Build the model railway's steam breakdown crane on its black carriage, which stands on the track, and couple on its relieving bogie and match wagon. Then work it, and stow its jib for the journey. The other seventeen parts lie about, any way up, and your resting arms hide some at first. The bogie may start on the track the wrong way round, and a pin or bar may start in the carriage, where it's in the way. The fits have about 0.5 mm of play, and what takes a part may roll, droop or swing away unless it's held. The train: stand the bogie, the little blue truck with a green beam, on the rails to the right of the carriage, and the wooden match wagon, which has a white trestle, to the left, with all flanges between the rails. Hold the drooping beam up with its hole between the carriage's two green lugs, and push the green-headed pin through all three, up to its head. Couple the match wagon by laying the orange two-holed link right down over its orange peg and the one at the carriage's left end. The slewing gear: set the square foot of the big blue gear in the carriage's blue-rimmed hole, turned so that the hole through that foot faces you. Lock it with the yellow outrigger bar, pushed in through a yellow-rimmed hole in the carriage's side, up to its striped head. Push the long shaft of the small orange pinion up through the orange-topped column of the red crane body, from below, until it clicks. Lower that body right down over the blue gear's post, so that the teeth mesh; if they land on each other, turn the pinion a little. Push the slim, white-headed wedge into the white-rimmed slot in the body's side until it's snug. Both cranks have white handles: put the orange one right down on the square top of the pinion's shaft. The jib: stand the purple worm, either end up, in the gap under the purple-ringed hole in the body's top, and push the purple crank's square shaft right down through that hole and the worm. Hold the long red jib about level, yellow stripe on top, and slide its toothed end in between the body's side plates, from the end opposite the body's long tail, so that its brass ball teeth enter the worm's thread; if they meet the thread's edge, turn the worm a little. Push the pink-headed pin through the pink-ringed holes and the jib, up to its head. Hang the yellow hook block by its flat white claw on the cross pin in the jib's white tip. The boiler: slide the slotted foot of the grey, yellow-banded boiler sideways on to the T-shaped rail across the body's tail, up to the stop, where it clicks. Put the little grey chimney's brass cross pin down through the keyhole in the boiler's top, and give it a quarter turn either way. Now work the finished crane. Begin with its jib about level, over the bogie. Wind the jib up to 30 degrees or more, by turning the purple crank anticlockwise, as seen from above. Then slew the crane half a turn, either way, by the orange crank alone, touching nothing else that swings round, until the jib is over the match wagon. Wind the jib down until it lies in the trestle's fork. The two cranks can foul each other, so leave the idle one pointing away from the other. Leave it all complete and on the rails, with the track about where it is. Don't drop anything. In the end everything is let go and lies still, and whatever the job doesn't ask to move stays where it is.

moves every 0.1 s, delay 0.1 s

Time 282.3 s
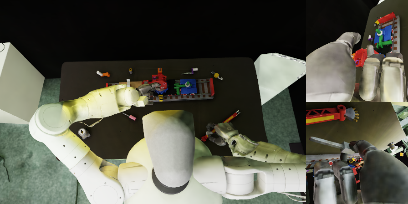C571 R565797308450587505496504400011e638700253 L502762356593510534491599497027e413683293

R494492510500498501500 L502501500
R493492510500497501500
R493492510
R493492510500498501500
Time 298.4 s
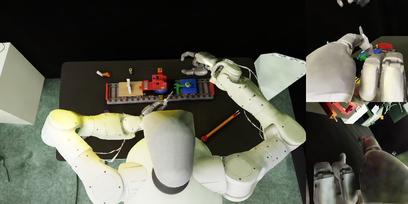C571 R532750378417556501503506400046e623728290 L508775340569460560556583491014e408714295

R502513503500501504500 L500504498497499495490e498510497
R502513503500501504500 L501503499497498495490
R500514501499500504507 L501503499497498496490
R497514500499499503507 L500504499497498496490
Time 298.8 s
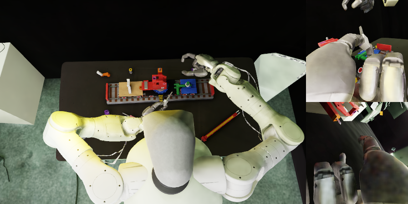C571 R532756379414552501502505400049e622731290 L509777340565458563561578489014e408718295

R496513500500499503500 L500504499497498496490
R496513500500499503500 L501503499497499496490
R496514500500499503500 L501503499497499496490
R496513500500498503500 L501503499497498496490
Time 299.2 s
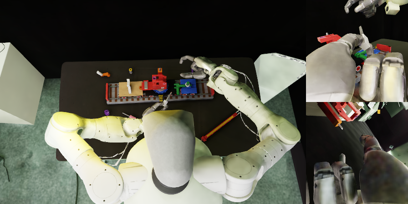C571 R531762379412548499503504400052e621734291 L508778340561457567566574487014e409720295

R496514500499498502500e496502505 L501503498497498495490
R497509500e498500504 L500502499498499497490
R495506500500500502500 L500502499498499497490
R492508498500499503500 L501503500497499496490
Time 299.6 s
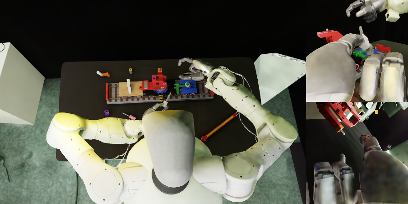C571 R529766379411546498504503400052e619735292 L508779339557456570570570487014e409722294

R490510497500499503500 L501504499496499496490
R490510498500499503500 L501503499497498496490
R490510498 L501503500497498496490
R490510498499499502500 L500503500497498496490
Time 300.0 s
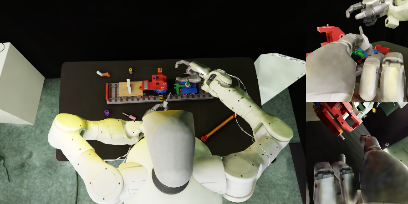C571 R525770378410542496506503400052e617738293 L509781339552457573574565485014e410725294

R490510497499499503500 L501503499497499496490
R493506498 L501502499498499497490
R492504498500500502500 L501501500498499497490
R489504497499501502500 L500502501497498497490
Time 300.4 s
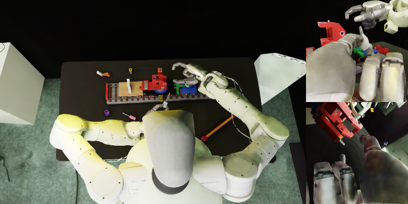C571 R522773377408540495506502400052e615741293 L509782339549457576578561485014e410727294

R487505496499501502500 L500503500497498496490
R487505496499500503500 L501503500497499496490
R487505496499500503500 L501503500497499496490
R487505497500501503500 L501502500497498496490
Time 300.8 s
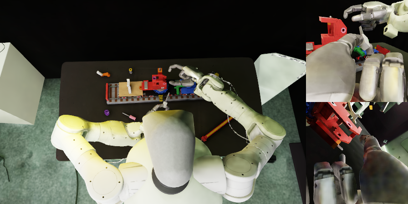C571 R517776375407536495506500400052e613743294 L509784340544458579581556484014e411729294

R487505497500501503500 L501503499497498496490
R491503497 L501502499498499497490
R496501499 L501505501494497493490
L501509503490494488490
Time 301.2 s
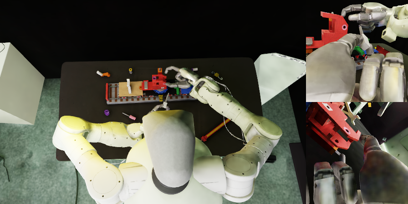C571 R513777374406534495505500400052e611745294 L509785340538460583586549484014e412732293

L501512503489493487490
L501511504489493487490
L501506502494495492490
L500505503495496494490
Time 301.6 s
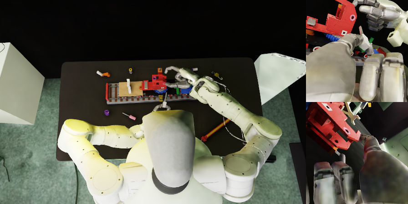C571 R513777374406534495505500400052e611745294 L509790341524466591594532488014e414739292

L500507505493495492490
L501507505493495491490
L501506505495496492490
L500505505496497494490e501512492
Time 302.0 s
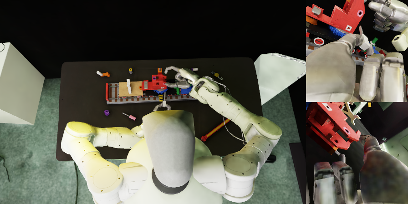C571 R513777374406534495505500400052e611745294 L509793344513472595598520492014e415743290

L500504504496497494490e501511492
L500505503496497495490
L501503503497497496490
L500502503498498497490
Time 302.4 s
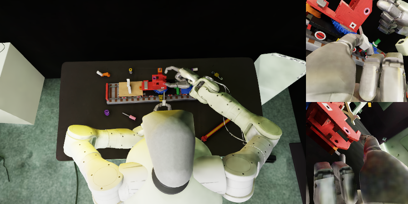C571 R513777374406534495505500400052e611745294 L509795346507477597599512496014e416746288

L500501503498498497490
L500501503498498497490
L501502503499499497490
L500502503499499497490
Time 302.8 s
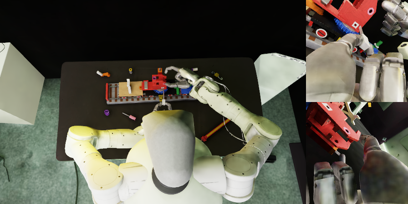C571 R513777374406534495505500400052e611745294 L508796347504479598600508498014e417748288

L500501502499499497490
L501501502499499498490
L501501503499499498490
L500501503499499498490
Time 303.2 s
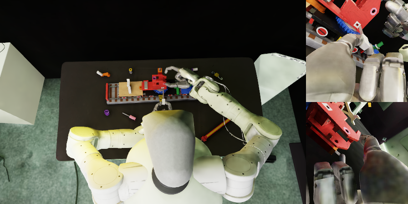C571 R513777374406534495505500400052e611745294 L508796348501480598600505500014e418749287

L500502502498499498490
L501502502498499497490e501506495
L501501503499499497490e501507495
L500501502499499498490
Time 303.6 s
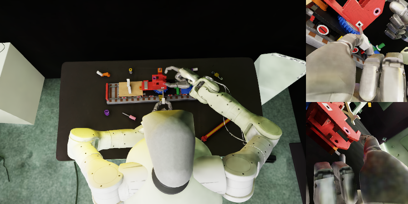C571 R513777374406534495505500400052e611745294 L508797349499483598600501501014e418751286

L500501502499499498490
hold
hold
hold
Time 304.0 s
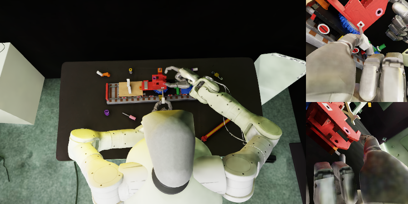C571 R513777374406534495505500400052e611745294 L508798350498484599600500502014e419752286

hold
R499501500
R498501500
R497501500499500500500
R497502500
R497502500
R498501500
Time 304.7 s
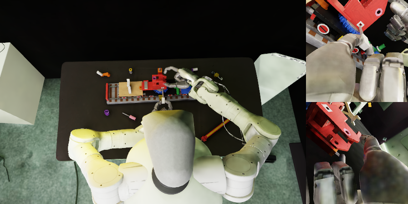C571 R512778374406534495505499400052e610746295 L508797350498484599600499502014e419752286

R498501500500499500500
R497502500
R496502500
R497502500499499499500
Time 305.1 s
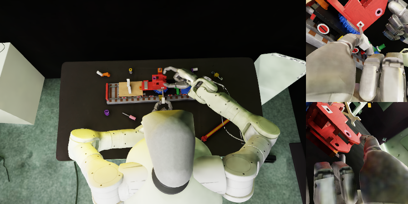C571 R511779374406534494506499400052e609746295 L508797350498484599600499502014e419752286

R497502500
R498501500
R498501500
R497501501
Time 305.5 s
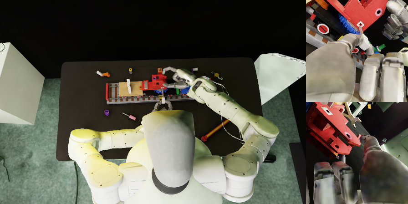C571 R510779374406535494506498400052e608746296 L508797350498484599600499502014e419752286

R497502500
R497502500
R497502500
R498501500
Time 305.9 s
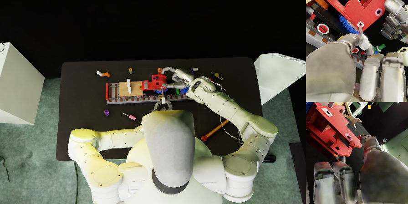C571 R509780374406535493506498400052e608747296 L508797350498484599600499502014e419752286

R498501501
R497502501
R497502500
R497502500
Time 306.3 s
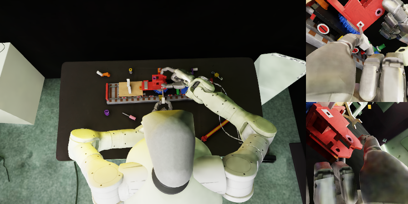C571 R508780374406535493506498400052e607747296 L508797350498484599600499502014e419752286

R498501500
R498501500
R497502500
R497502500
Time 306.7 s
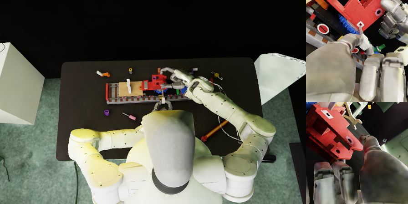C571 R507781374406535493506498400052e606747297 L508797350498484599600499502014e419752286

R497502500
R498501500
hold
hold
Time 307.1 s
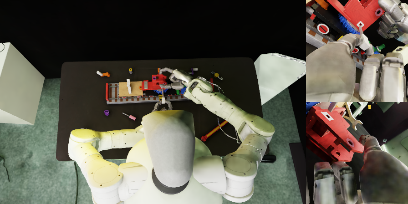C571 R506781374406535493506498400052e605748297 L508797350498484599600499502014e419752286

hold
R500500501500500500472
R500500500500500500472
R500500500500500500489
R500500500500500500492
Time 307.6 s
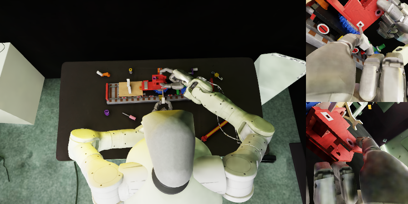C571 R506781374406535493506498400038e605748297 L508797350498484599600499502014e419752286

R500500500500500500492
R500500500500500500492
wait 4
L501499501
L501499502
L501499503500499499490
L501499503
hold
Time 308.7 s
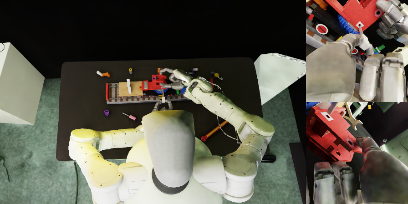C571 R506781374406535493506498400037e605748297 L509797351497484599600499503014e419752286

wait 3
L499500501
L499500503500501499490
L499500503
L499500503
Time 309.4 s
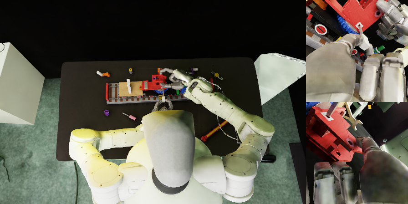C571 R506781374406535493506498400037e605748297 L508797352498483599600498502014e419752286

L500500503
L500500503
L500500503
L500500504
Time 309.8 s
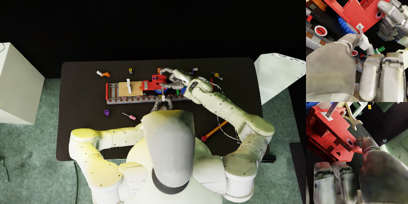C571 R506781374406535493506498400037e605748297 L508797353497484599600498502014e419752286

L500500504
L501500503
L501500502
L500500503
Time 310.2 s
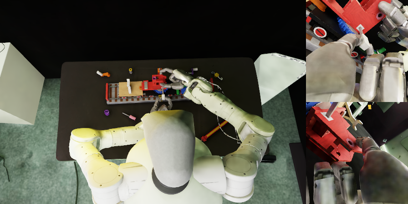C571 R506781374406535493506498400037e605748297 L508797354497483599600498502014e420752286

L500500504
L500500504
L500500503e500503496
L500500503e500504496
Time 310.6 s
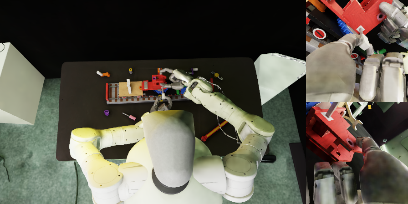C571 R506781374406535493506498400037e605748297 L508797356498484599600497502014e420752286

L500501503
L500501504
L501500503
L500500503
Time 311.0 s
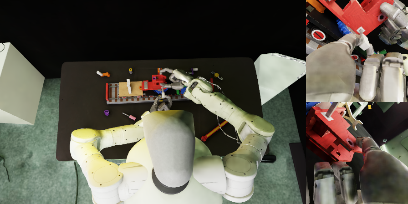C571 R506781374406535493506498400037e605748297 L508797357498483599600498502014e420753286

L500500504
L500500504
L500500503
L500500503
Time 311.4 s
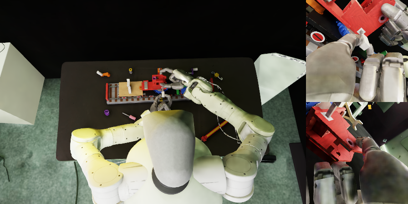C571 R506781374406535493506498400037e605748297 L508797359497483599600498502014e420753286

L500500504
L500500504
L501500503
L501500503
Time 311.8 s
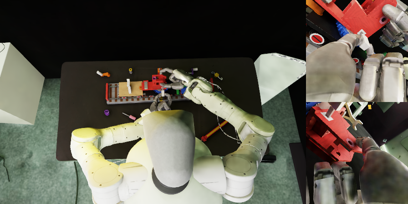C571 R506781374406535493506498400037e605748297 L508797360497483599600498502014e421753286

L500500504e500504496
L500500504e500504496
L500501503
L500500503
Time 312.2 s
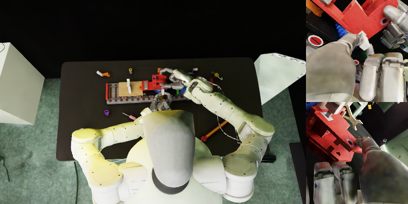C571 R506781374406535494506498400037e605748297 L508797362498483599600498502014e421753286

L500500503
L500500504
L500500500
L500500500
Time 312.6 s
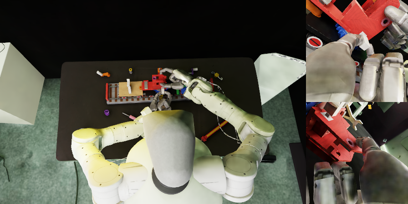C571 R506781374406535494506498400037e605748297 L508797363498484599600498502014e421753286

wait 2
L500500502
L500500503500499501490
L500500503
L500500502
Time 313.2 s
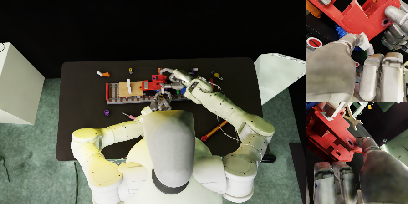C571 R506781374406535494506498400037e605748297 L508797364497484599600498503014e422753286

L500500503
L500500503
L500500500
hold
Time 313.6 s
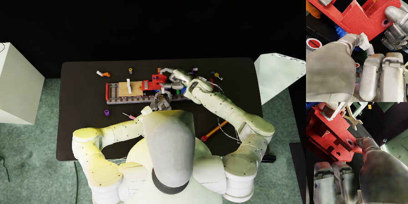C571 R506781374406535494506498400037e605748297 L508797364497483599600498503014e422753287

hold
hold
L500500501
L500500502
L500500502
L500500500
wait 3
R500500500500500500514 L500500501500500500509
hold
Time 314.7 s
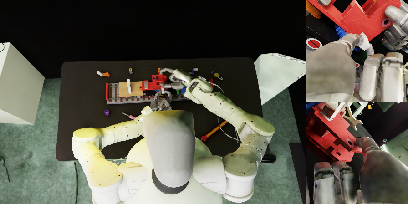C571 R506781374406535494506498400038e605748297 L508797364497483599600498503014e422753287

R500500500500500500495
R500500501500500500489
R500500501500500500495
hold
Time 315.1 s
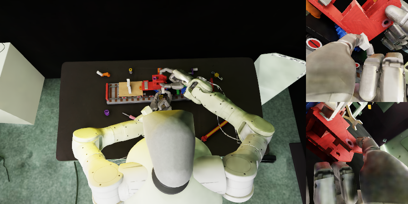C571 R506781374406534493506498400038e605748297 L508797364497484599600498503014e422753287

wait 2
R501500500500500500512 L500499500500500500514
R502501500500500500512 L499499499500500500510
R503502500500500500513 L499499498500500500511
R503502499500500500509 L499499497500500500508
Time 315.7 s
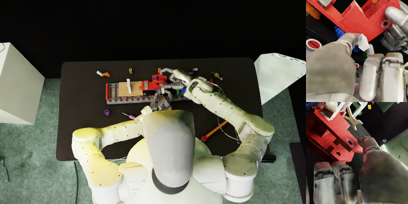C571 R506782374406534493507498400048e605748297 L508797364497483599600498503023e422753287

R502501499500500500505 L499499498500500500505
hold
R502498500 L500500497
R503495501 L500500494
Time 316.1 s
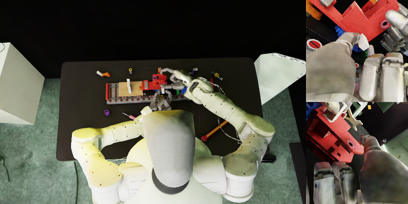C571 R507782374406535493507498400052e606748296 L507796363497483599600498503027e421753286

R504494501 L500500493
R503495500 L500500494
R502496500 L500499495
R502496500 L500499495
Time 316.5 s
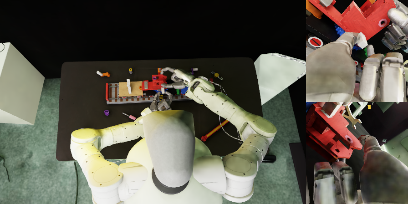C571 R508780374406535493507498400052e607747296 L508796361497484599600498503027e420753286

R503496500 L500500496
R502497500 L500500496
R502497500 L500500496
R502496500 L500500496
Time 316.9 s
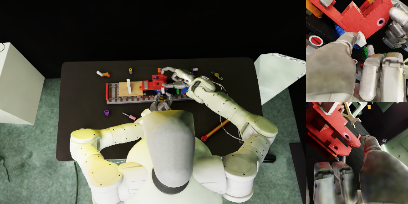C571 R509779374406535493507498400052e608746296 L508795360497483599600498503027e420753285

R502496501 L500500495
R502497501 L500500495
R502497500 L500500496
R502497500 L500500496
